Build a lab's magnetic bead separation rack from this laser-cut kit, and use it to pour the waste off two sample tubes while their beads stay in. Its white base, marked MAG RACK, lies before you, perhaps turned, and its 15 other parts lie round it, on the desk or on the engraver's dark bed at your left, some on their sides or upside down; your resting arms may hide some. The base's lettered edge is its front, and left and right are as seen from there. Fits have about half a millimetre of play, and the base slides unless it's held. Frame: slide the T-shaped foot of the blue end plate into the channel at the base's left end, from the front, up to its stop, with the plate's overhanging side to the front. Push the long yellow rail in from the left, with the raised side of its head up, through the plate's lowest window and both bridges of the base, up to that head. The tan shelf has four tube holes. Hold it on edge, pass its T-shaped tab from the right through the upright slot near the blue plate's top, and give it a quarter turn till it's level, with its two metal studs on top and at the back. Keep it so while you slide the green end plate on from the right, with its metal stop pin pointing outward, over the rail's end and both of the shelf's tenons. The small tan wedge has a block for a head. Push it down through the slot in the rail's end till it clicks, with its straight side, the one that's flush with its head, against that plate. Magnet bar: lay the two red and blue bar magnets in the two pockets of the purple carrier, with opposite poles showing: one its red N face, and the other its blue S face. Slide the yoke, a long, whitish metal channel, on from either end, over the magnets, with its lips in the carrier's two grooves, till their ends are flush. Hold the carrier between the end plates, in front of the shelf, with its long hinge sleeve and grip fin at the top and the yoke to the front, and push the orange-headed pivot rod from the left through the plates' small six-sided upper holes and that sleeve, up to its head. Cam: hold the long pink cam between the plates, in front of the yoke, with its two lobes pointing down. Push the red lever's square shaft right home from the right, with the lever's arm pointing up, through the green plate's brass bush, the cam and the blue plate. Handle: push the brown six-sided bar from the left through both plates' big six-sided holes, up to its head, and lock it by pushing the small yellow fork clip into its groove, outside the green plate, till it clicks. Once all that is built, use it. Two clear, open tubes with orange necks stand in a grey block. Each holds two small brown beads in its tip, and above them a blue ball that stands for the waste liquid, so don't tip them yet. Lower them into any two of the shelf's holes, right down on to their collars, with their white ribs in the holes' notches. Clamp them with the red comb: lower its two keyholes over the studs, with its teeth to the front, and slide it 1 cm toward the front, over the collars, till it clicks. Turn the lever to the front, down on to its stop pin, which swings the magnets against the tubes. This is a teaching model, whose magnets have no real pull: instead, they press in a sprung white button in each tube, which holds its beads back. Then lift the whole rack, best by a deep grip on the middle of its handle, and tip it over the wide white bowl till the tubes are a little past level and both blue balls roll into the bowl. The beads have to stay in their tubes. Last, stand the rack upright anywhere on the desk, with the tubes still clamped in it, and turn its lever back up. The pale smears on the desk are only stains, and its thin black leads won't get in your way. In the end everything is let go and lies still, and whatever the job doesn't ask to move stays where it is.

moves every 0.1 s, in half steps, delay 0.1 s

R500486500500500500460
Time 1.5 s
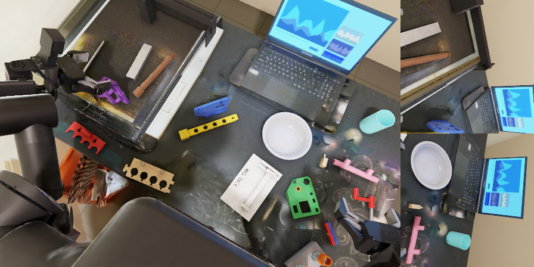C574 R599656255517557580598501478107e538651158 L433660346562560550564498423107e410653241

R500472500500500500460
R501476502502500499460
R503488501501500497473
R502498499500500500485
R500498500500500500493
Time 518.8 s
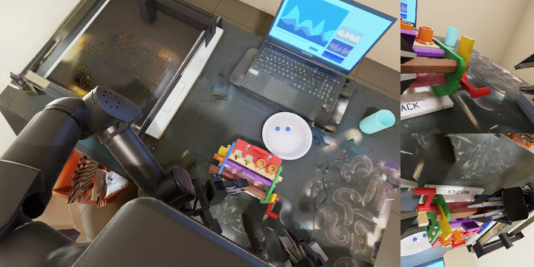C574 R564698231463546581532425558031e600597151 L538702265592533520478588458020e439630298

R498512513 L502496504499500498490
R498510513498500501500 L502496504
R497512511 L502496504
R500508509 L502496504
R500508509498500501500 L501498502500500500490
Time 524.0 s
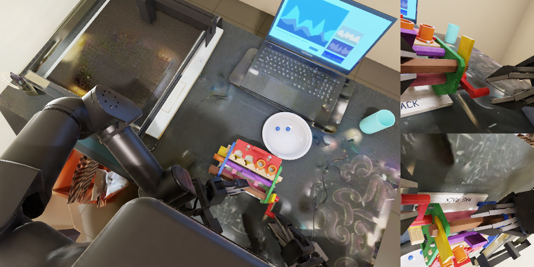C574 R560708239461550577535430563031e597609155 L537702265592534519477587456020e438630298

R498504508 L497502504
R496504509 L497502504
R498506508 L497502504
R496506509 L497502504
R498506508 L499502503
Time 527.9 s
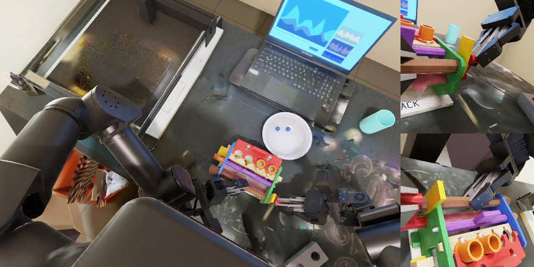C574 R562699251422563505542546578015e600617177 L537702265592534520477587456020e438630298

R506498515470500516490
R505500513475500513490
R503500510479500511490
R501500506489500506490
R501502506489500506490
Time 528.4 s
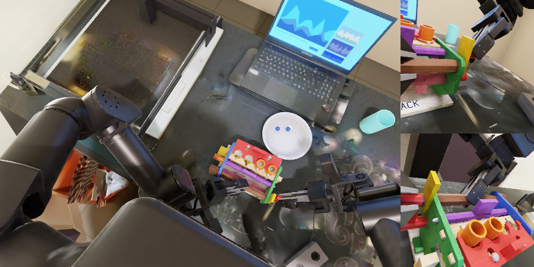C574 R563698254415552491535567565015e597622190 L537702265592534520477587456020e438630298

R504502507484500508490
R503502510481500510490
R502502508483500507490
R500502504492500502490
hold
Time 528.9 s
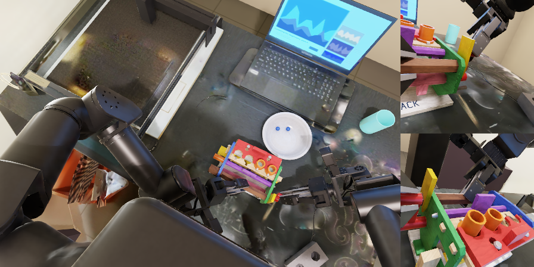C574 R564698256412545485530577556015e595624197 L537702265592534520477587456020e438630298

hold
hold
R499502498500500500517
R499502498500500500517
R499500498500500500514
hold
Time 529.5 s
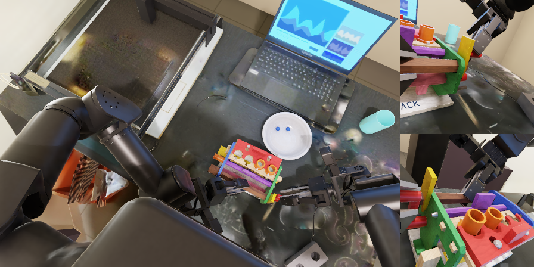C574 R564698256412545485530577556029e595624197 L537702265592534520477587456020e438630298

hold
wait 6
R525488505
R551474511
R559472516
R541472539496508497500
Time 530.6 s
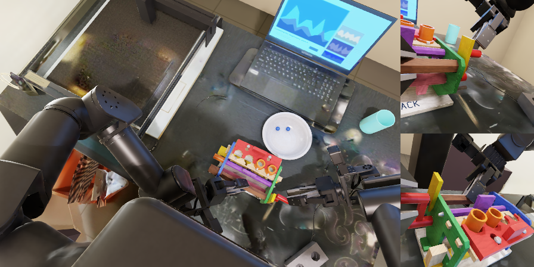C574 R569696256412544485529578555031e595623198 L537702265592534520477587456020e438630298

R527474558488516495500
R519474562490516494500
R505478565493514495470e495478550
R493484572491514496470e488480558
R492486570491512496481
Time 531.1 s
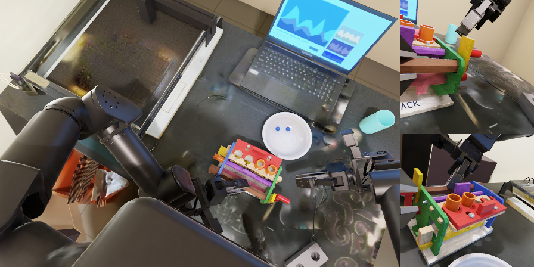C574 R575690269412546492539581544010e594619209 L537702265592534520477587456020e438630298

R486488571493514495500
R479492572491516496500
R476492569492514498500
R469500564491516496500
R460506557490518494500
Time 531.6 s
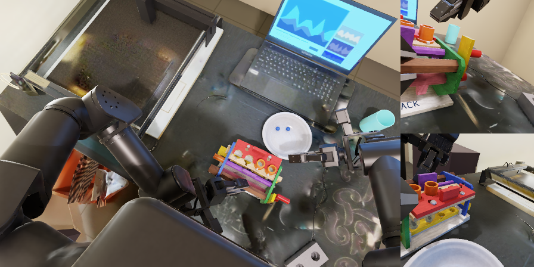C574 R570688286413549499547583530000e587618224 L537702265592534520477587456020e438630298

R459506551491516496500
R476500531495508498500
R475504518497506499500
R474510511495508498500
R471510509495508498500
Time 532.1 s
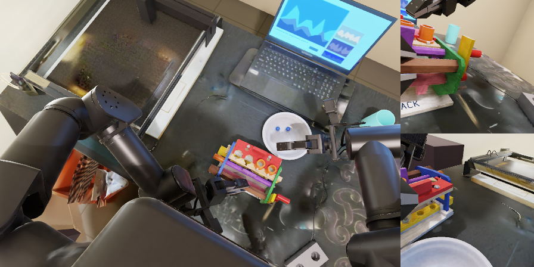C574 R562691295415552505552583519000e582618230 L537702265592534520477587456020e438630298

R475508509497506499500
R480506506498504501500
R484506504
R484504504497502499500
R487504505
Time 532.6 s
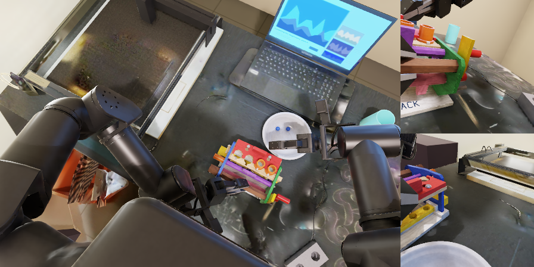C574 R557693296416553507554583514000e581620230 L537702265592534520477587457020e438630298

R488502504500502500500
R488504504500504500500
R490504503
R494502501498502501500
R496500502
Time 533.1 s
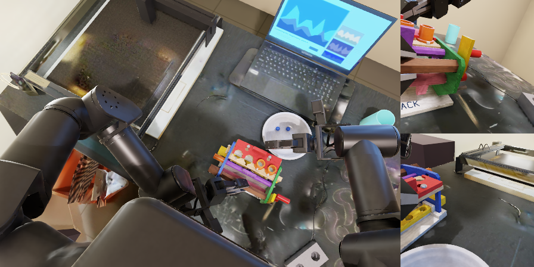C574 R554694297416554509554583512000e580620229 L537702265592534520477587457020e438630298

hold
hold
hold
R497500499
R494500494
R494500492500498500500
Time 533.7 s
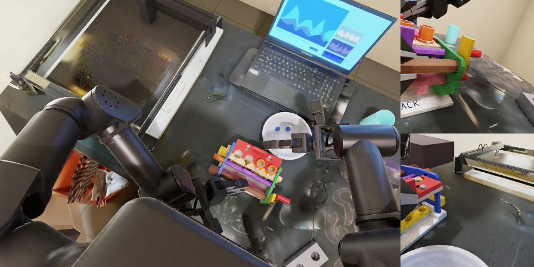C574 R554694297416554509554583512000e580621229 L537702265592534520477587457020e438630298

R495500491
R494500489
R497502490
R498502492
R495500491
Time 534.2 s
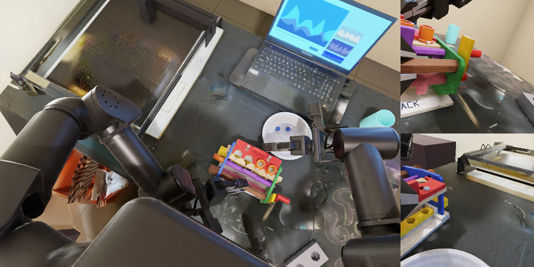C574 R553694295416554508554583512000e582622227 L537702265592534520477587457020e438630298

R494500489
R493502488
R500500500500500500500
hold
hold
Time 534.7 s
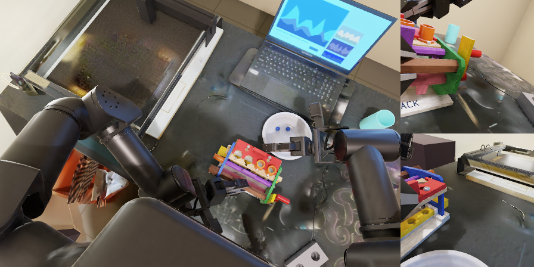C574 R552693294416554509555583513000e583622225 L537702265592534520477587456020e438630298

hold
hold
L498502501498500501517
L498502501498500501517
L500500500500502500514
L503494494
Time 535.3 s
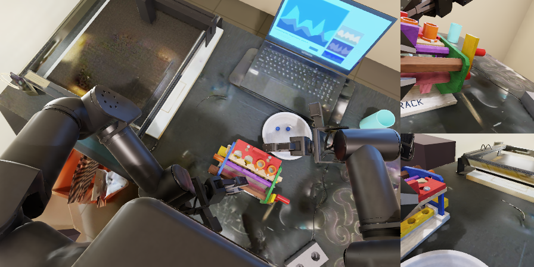C574 R552693294416554509555583513000e583622225 L537703266591535521476587457033e438630298

L502494492
L502494490
L503496489
L503494489
L503494489
L503494489
L503494489
L503494489
L503494489
L502496492
L502498495
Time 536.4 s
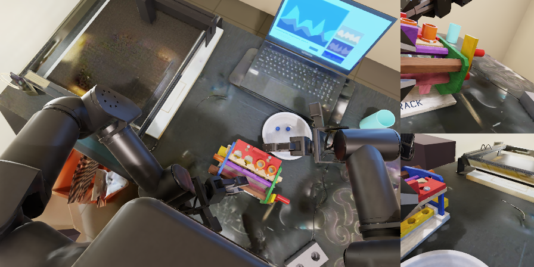C574 R552693294416554509555583513000e583622225 L537703266592535520476587457035e438630299

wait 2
R506494503 L488494495
R511490508 L478490493
R516486512 L471490497
R516486514 L472490499
R516486514 L474492498
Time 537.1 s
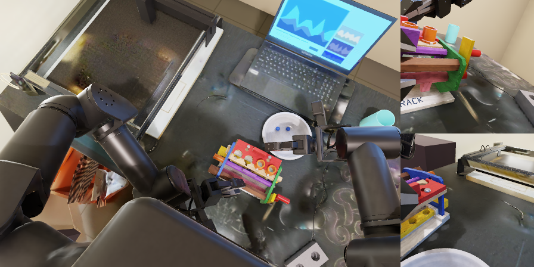C574 R554692295416554508554583512000e582620227 L533701264592535519476587456035e435629299

R518482508502500499540 L476492497
R520476503502500499540 L476492497
R522474499502500499531 L475492500
R521474500502500499512 L475492500
R521474500 L477490499
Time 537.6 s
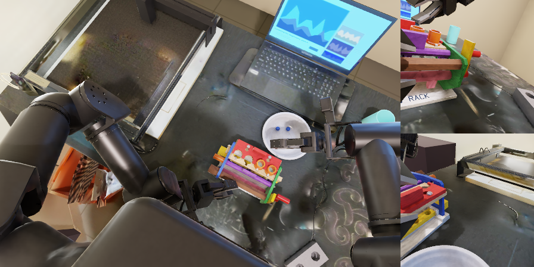C574 R559687296416554508555583512039e584618227 L527699263592535519476587456035e431627300

R518476500 L481492499
R530460497 L462468505
R545442494 L441442509
R556432495 L433430511
R558434494 L434428512
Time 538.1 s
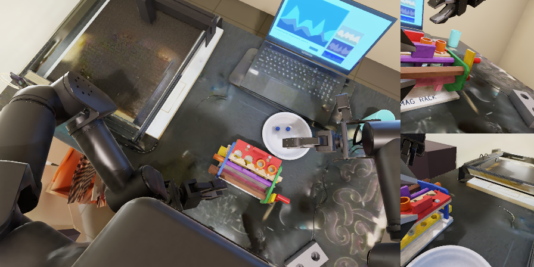C574 R566678294416554508554583512040e589613225 L517691263592535519476587456035e424622303

R535460497 L460458510
R513486502 L487486509
L498498505
hold
hold
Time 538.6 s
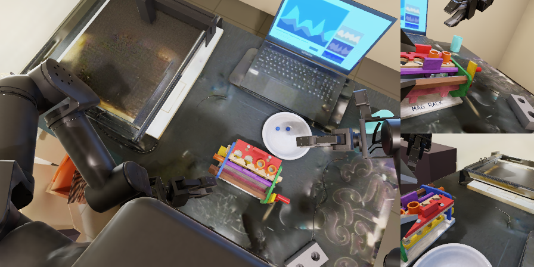C574 R572671293416554509555583512040e592609224 L510684264592535519476587456035e417616306

hold
hold
hold
hold
hold
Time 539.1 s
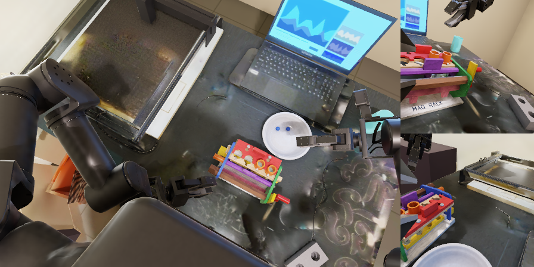C574 R572671293416554509555583512040e592609224 L510684264592535519476587457035e417616306

hold
hold
hold
hold
hold
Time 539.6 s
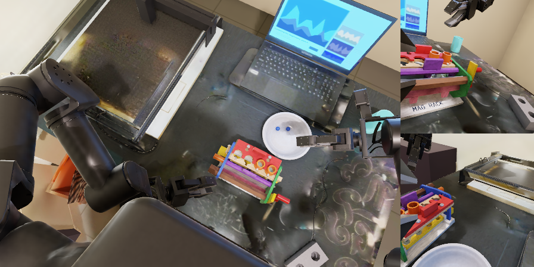C574 R572671293417554509555583513040e592609224 L510684264592535519476587457035e417616306

done
